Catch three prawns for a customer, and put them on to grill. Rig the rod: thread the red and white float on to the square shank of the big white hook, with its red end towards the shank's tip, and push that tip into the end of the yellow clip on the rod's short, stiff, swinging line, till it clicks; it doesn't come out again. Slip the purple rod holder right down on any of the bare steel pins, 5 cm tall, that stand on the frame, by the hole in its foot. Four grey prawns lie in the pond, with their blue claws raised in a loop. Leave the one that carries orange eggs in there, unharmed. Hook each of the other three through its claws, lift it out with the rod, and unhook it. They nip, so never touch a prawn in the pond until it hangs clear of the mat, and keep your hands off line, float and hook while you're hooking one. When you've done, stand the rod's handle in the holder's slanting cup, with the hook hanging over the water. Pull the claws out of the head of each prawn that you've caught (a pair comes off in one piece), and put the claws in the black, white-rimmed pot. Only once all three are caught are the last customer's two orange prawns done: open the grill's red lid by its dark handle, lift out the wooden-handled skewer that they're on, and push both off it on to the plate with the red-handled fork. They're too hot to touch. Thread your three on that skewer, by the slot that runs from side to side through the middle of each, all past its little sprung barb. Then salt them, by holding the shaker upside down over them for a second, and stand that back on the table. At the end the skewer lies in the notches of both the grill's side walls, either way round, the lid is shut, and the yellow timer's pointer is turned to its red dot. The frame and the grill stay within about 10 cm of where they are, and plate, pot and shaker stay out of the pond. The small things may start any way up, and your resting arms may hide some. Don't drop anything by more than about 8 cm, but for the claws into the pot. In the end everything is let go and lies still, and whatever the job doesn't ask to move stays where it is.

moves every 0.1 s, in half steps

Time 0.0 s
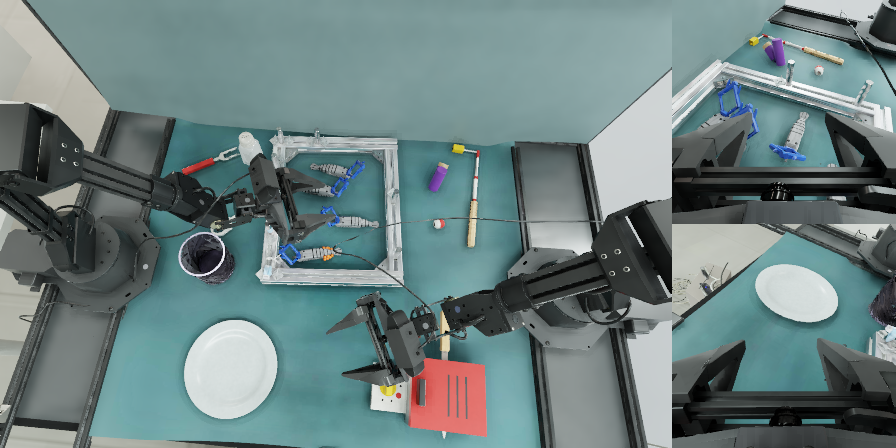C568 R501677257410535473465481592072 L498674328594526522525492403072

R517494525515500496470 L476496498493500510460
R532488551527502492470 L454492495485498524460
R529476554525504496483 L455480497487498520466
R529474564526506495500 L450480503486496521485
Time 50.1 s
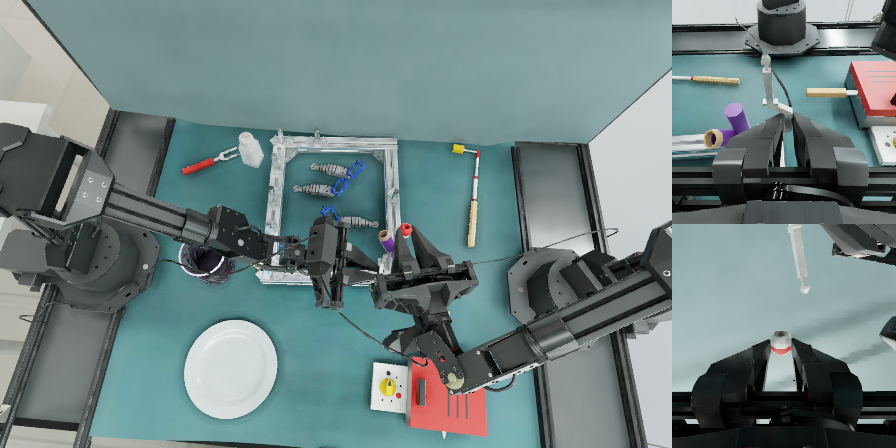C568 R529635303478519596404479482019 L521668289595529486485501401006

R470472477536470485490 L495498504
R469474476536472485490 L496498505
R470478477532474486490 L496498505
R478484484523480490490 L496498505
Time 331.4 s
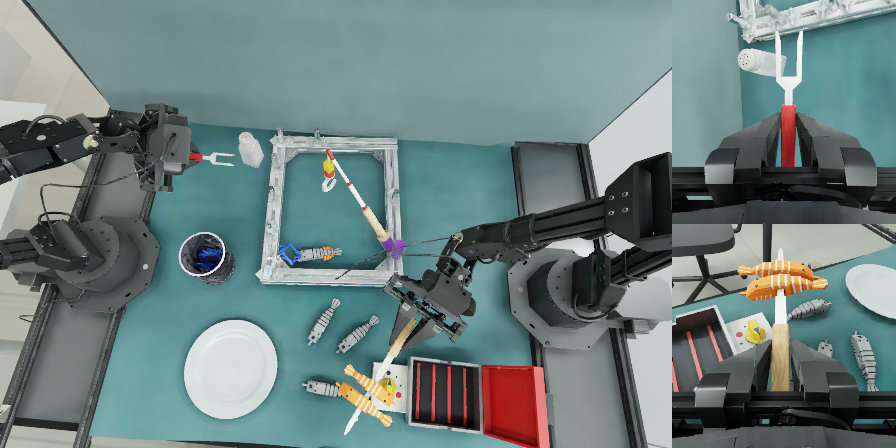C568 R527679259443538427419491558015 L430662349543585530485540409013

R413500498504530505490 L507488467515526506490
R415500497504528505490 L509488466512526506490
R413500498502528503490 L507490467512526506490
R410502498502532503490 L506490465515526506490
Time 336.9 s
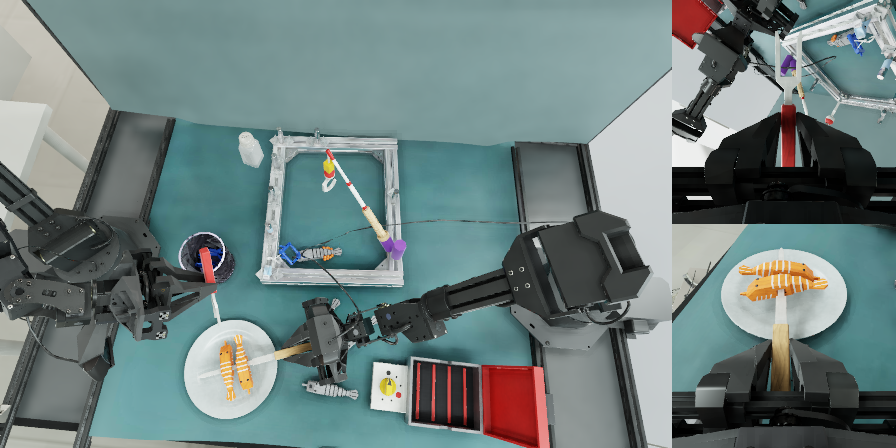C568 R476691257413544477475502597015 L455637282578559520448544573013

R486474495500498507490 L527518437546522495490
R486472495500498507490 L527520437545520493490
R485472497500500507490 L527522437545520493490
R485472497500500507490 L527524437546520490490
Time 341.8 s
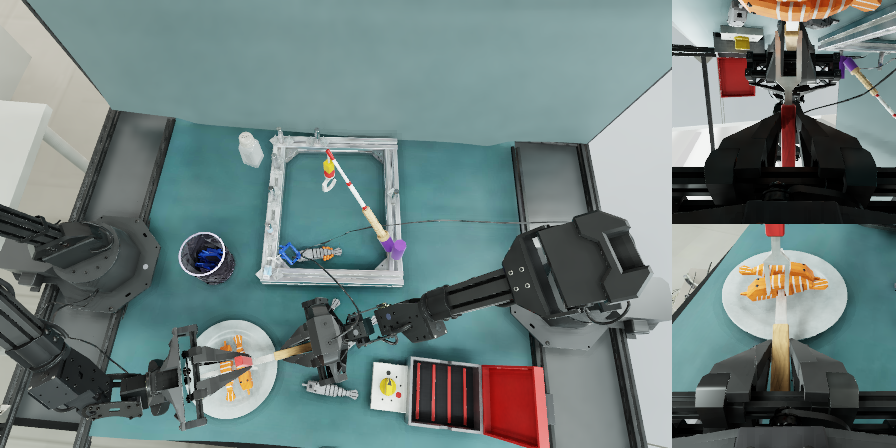C568 R476691257413544477475502597015 L465664255591534525474497597013

R485474497500500507490 L500508513507500500490
R486474495500498507490 L500510513507500500490
R487474493499498506490 L499510511507500500490
R486474495499498506490 L499510511508500501490
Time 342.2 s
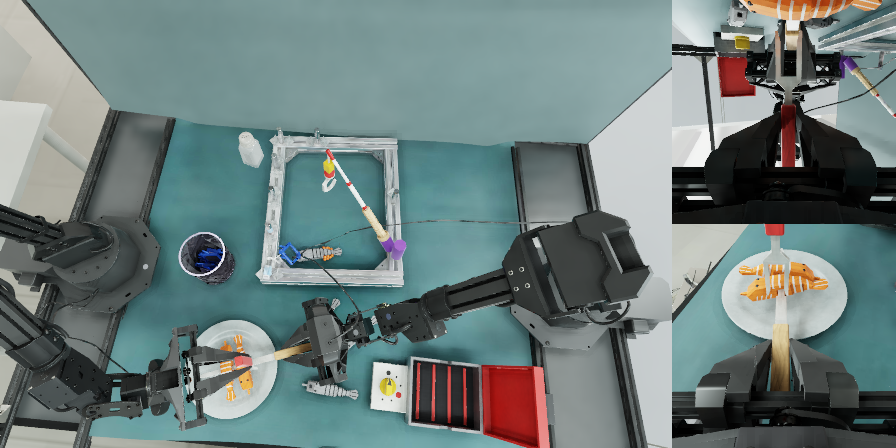C568 R476691257413544477475502597015 L465664255591534525475497597013

R486474495500498507490 L500510513508500501490
R485474497500500507490 L500508510507500500490
R485472497500500507490 L500508510507500500490
R485472497499498508490 L499508511507500500490
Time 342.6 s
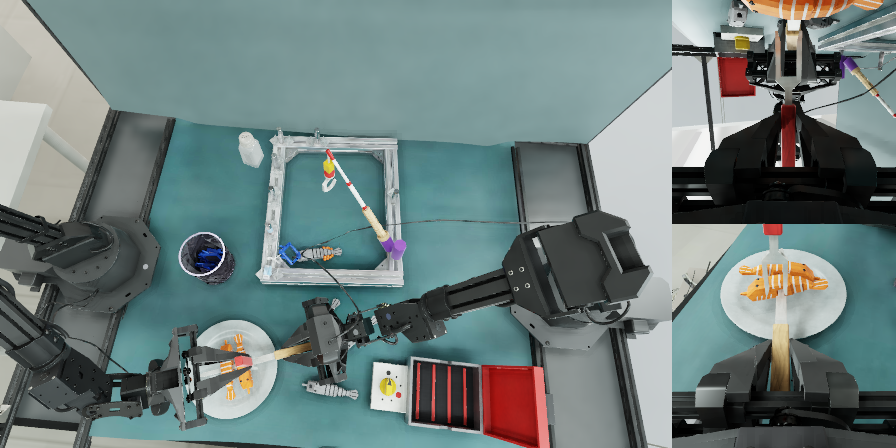C568 R476691257413544477475502597015 L465664255591534525475497597013

R485472497500498507490 L499508511507500500490
R486472495500498507490 L499508511507500500490
R485472494500500507490 L499508511507500500490
R485472497498500507490 L500508510507500500490
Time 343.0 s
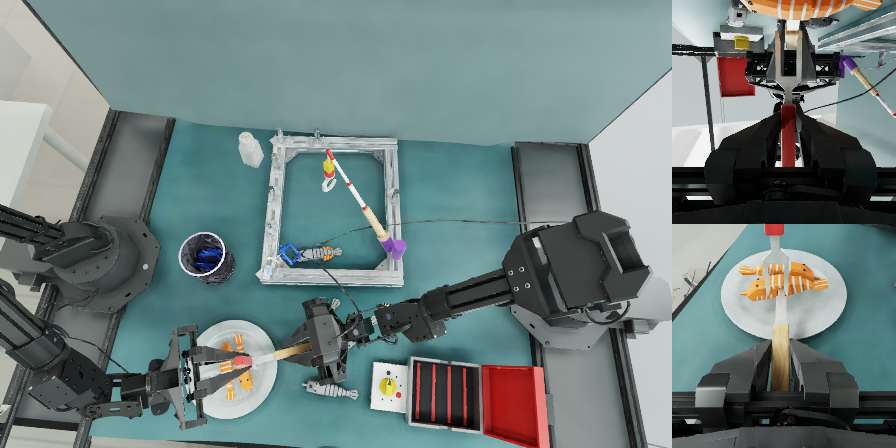C568 R476691257413544477475502597015 L465664255591534525474497597013

R486472495499498506490 L500508510507500500490
R488474494500498507490 L499508511508500501490
R485474497500500507490 L500508510507500500490
R484472495499498508490 L499508511507500500490
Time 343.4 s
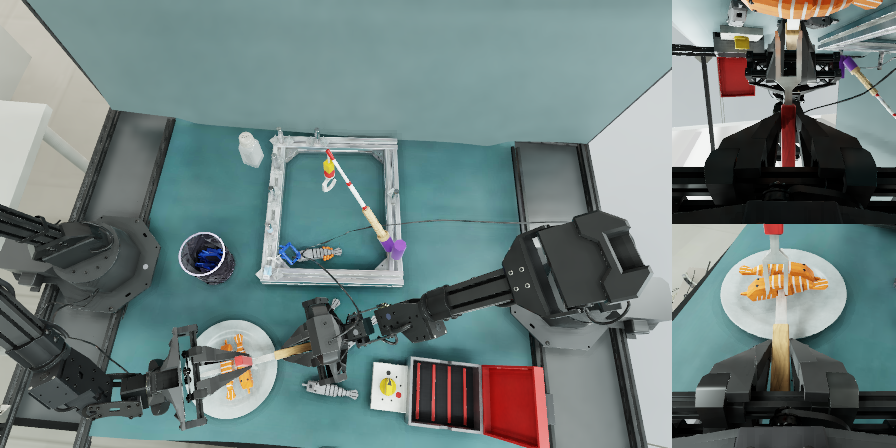C568 R476691257413544477475502597015 L465664255591534525474497597013

R485472494499498508490 L498510514508498501490
R487474493500498507490 L497508515508498501490
R486474498500500507490 L498508517508498501490
R486474498500500507490 L498508514508498501490
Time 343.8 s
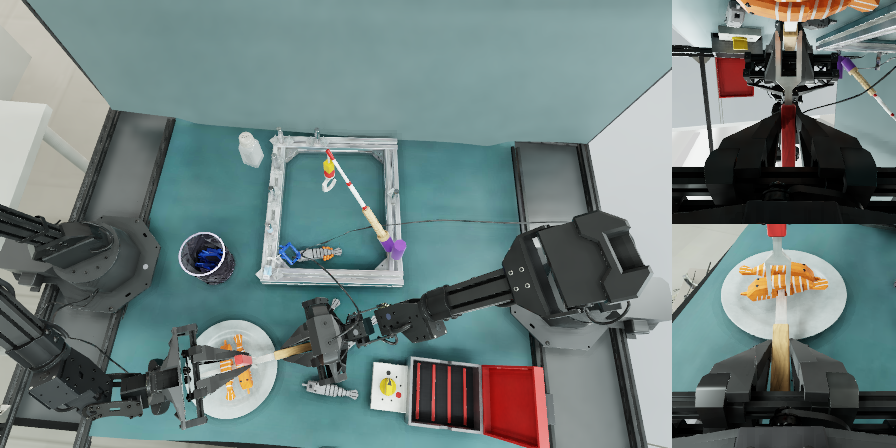C568 R476691257413544477475502597015 L465664256590534526474497596013

R486472495500498507490 L498508514508498501490
R487474493499498506490 L499508511507500500490
R485472494500498507490 L500506510507500500490
R486472495500498507490 L500508510507500500490
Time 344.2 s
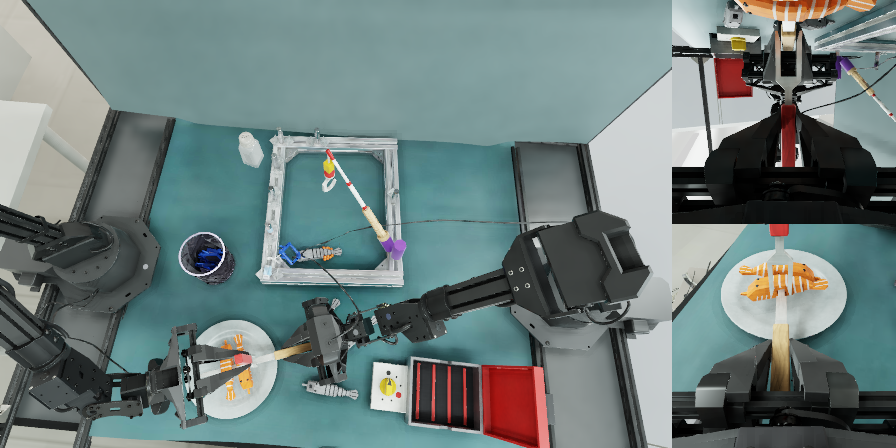C568 R476691257413544477475501597015 L464664256590534526473497596013

R485472494499498508490 L499508511508500501490
R485472497499498506490 L499508511508500501490
R486472495500498507490 L500506510507500500490
R485472497500500507490 L500508510507500500490
R485472497499500508490 L499506508507500500490
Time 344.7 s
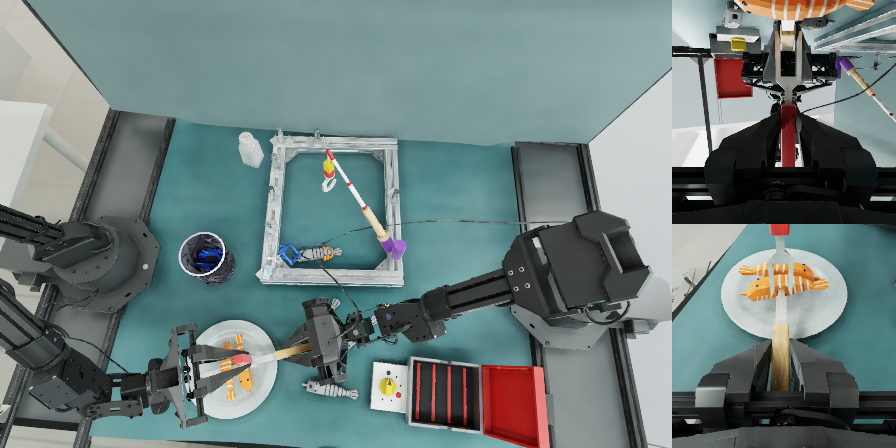C568 R476691257413544477475502597015 L464664256590534527473496596013

R486472495499498508490 L500506510507500500490
R485472494499498508490 L500508510507500500490
R486474495499498506490 L500508510507500500490
R485474497499500506490 L500506510507500500490
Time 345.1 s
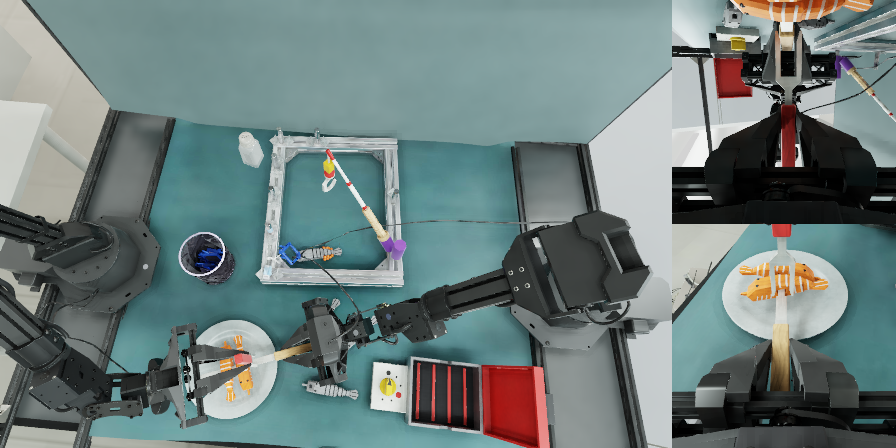C568 R476691257413544476474502597015 L464664256590534527473496596013

R486474498500500507490 L500506510507500500490
R485470497499500508490 L500508510507500500490
R484470495499498508490 L500508510507500500490
R485472497500498507490 L500506510507500500490
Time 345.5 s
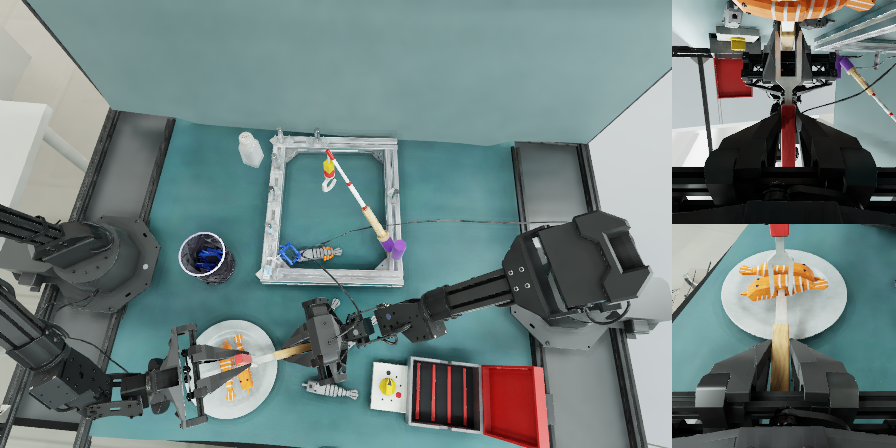C568 R476691257413544477475502597015 L464664256590534527473496596013

R486472495500498507490 L500506510507500500490
R488474497500500507490 L500508510507500500490
R486474495500500507490 L500508510507500500490
R486474495499498506490 L500508510507500500490
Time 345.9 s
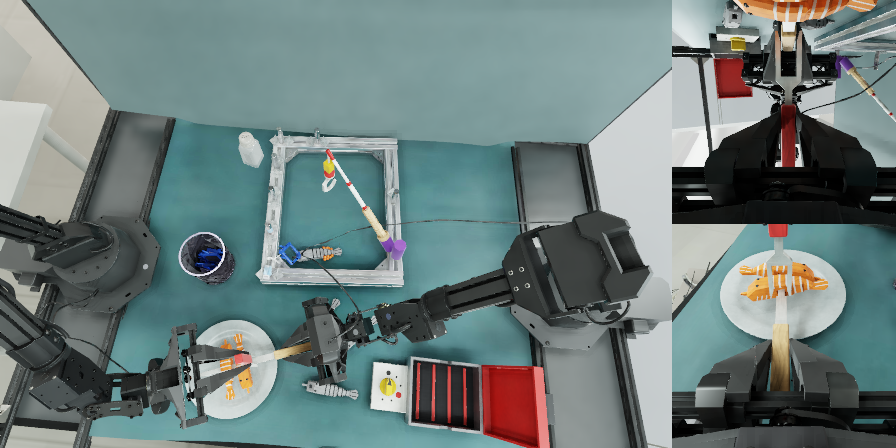C568 R476691257413544477475502597015 L464664256590534527473496596013

R487474493500498507490 L500506510507500500490
R486474495500498507490 L502516509507500500490
R486472495499498508490 L504526509506500501490
R485472497500498507490 L506530511506500501490
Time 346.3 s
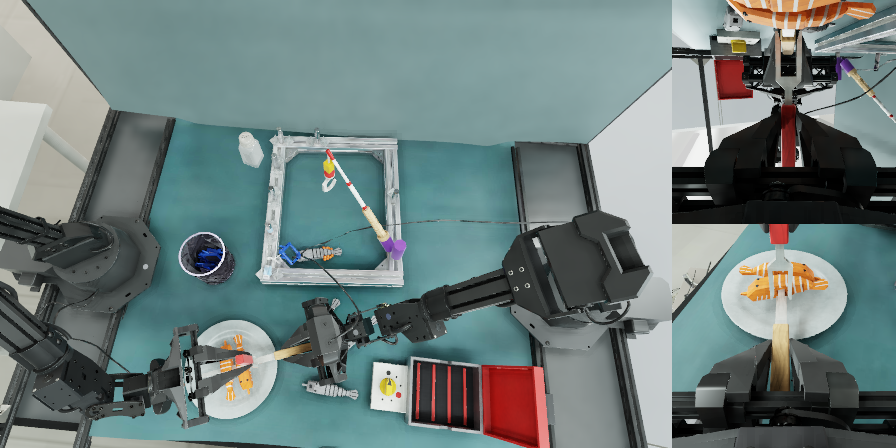C568 R476691257413544477475501597015 L465666256590534527473496596013

R485474494500498507490 L507528512507500500490
R485474497499500506490 L505526514507500500490
R485474497499500506490 L504526512507502500490
R486474495500498507490 L505524514507500500490
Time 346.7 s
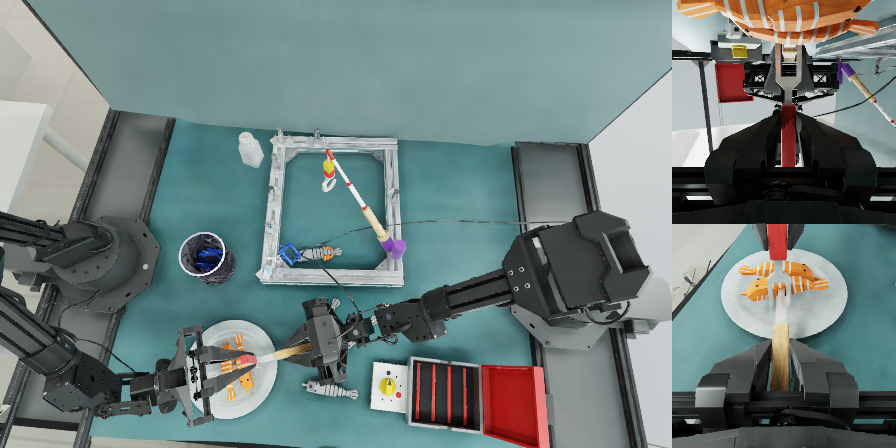C568 R476691257414545477475501597015 L466669256590534526473496596013

R484472495499498508490 L503526513508500501490
R485470497499500508490 L501522512507500502490
R485472497499500508490 L501514512507500502490
R485472497498500507490 L501510512
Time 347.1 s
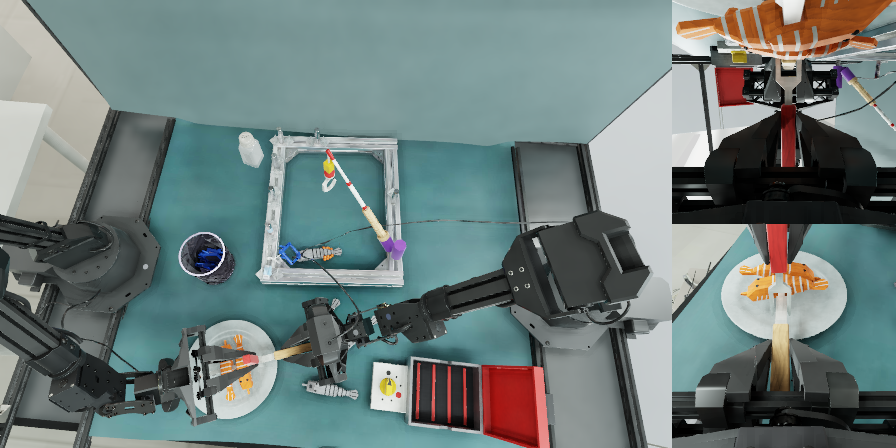C568 R476691257413544477475502597015 L466671256590534526473496596013

R486474495500498507490 L501508512
R485474497500498507490 L500510513506500501490
R486474495500498507490 L500508513507500500490
R486472495500498507490 L500508513507500500490
R486474495499500506490 L499508511507500500490
R486474495500500507490 L500508513506500501490
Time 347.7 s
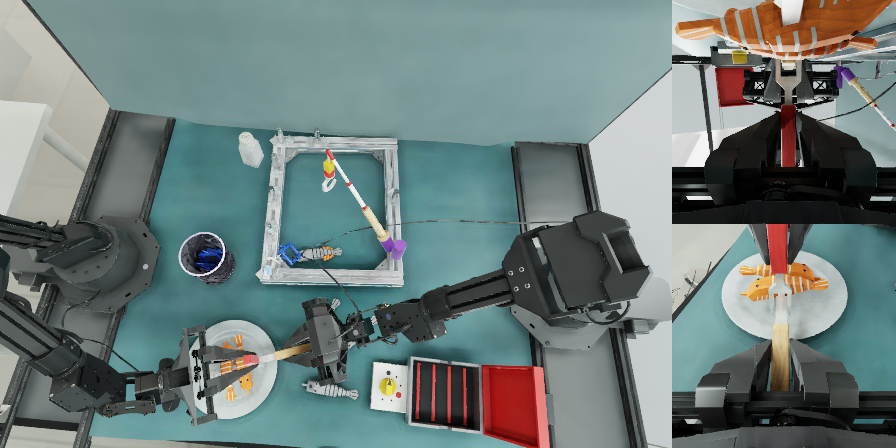C568 R476691257413544477475502597015 L466671256590534526474496596013

R486474498500498507490 L500508513
R486474495500498507490 L499508511
R486474495500498507490 L500506513
R486474498499500506490 L500506513507500500490
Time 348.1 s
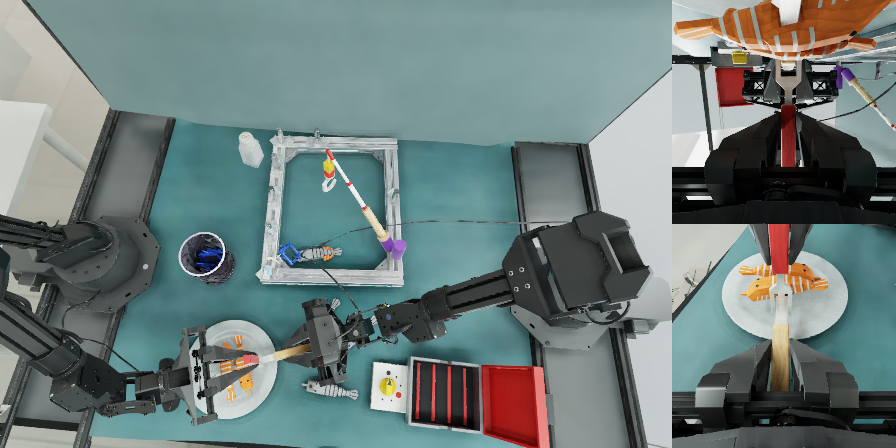C568 R476691257413544477475501597015 L466671256590534526474496596013

R485472497499500508490 L500506513507500500490
R486472498499500508490 L500508513
R485472497499498508490 L500506513506500501490
R486474495499498506490 L500506513506500501490
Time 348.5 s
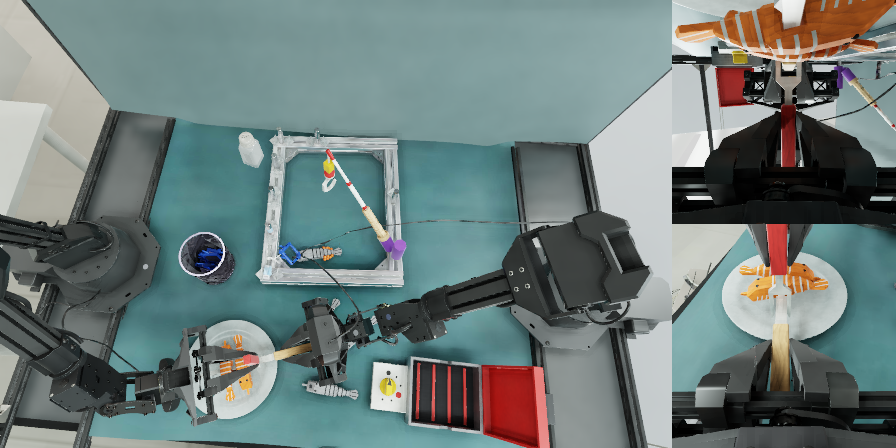C568 R476691257413544477475502597015 L466671256590534526474496596013

R494472499499498506490 L494508512506500501490
R503476500 L490506510507500500490
R508472504500500507490 L484506509507500500490
R512468503500500507490 L482508509506500501490
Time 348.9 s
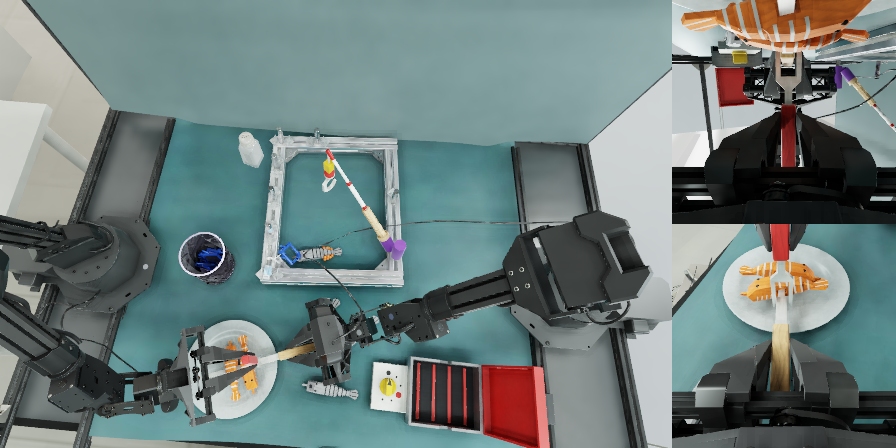C568 R478693257414545476475502597015 L465671256590534526474496596013

R512460503499500508490 L480508507506500501490
R514456505500500510490 L482506509507498500490
R512458506500498510490 L482504506506500498490
R512460503500498510490 L482504506506502498490
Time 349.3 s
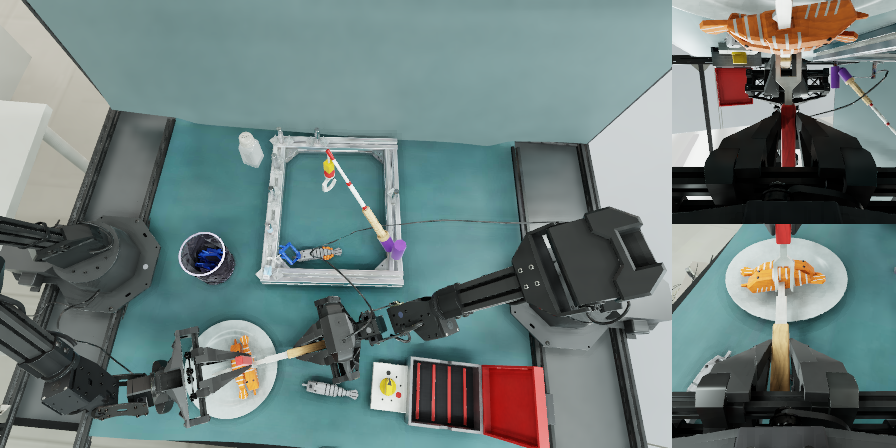C568 R482692258414545476474502597015 L463671255590534527473496596013

R512460503500498510490 L480508507506502501490
R512460506499500508490 L482506506506500501490
R512462506499500508490 L482506506
R512462506499500508490 L480506507507500500490
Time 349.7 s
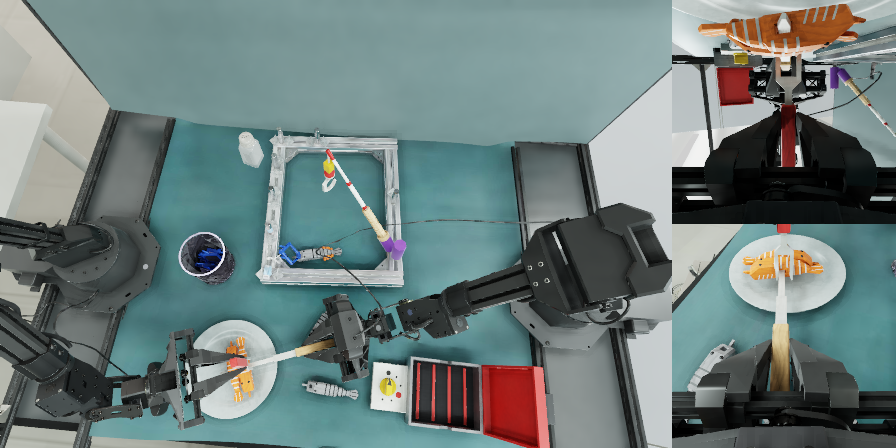C568 R486692258414545476474502597015 L461671255590534527473496596013

R512464506500500510490 L479506506506502501490
R513464507502500509490 L480504507507502500490
R519466508500500507490 L490504510507502500490
R526466511500498507490 L500504510
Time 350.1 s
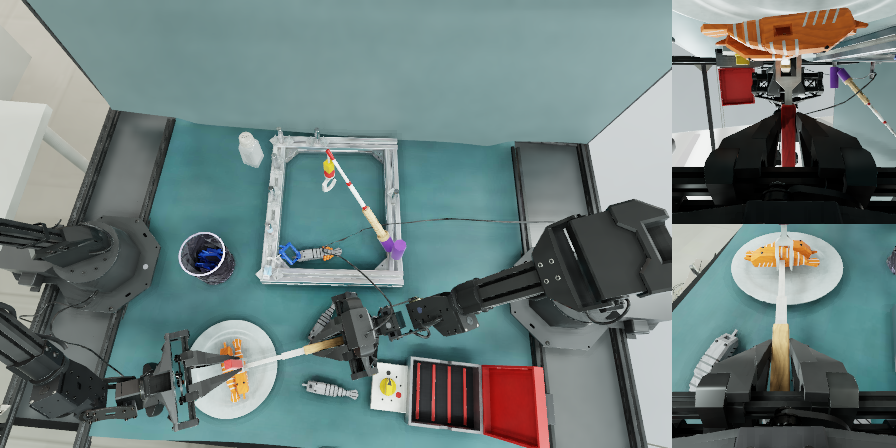C568 R491691260414544476475502597015 L459671254590534527473496596013

R529468511500498507490 L507504512
R529468508500498507490 L509504516
R527472509500500507490 L513504517
R526470511499500508490 L513504517
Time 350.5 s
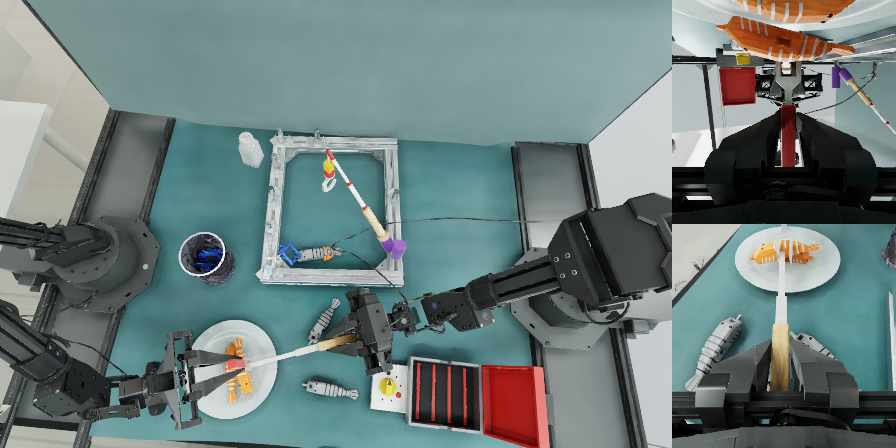C568 R497690261414544476474502597015 L460671255590534526474496596013

R529472511500500507490 L512504516
R524472509500500507490 L512504516
R516472508500500507490 L510504513
R512476509500500507490 L507504512506500501490
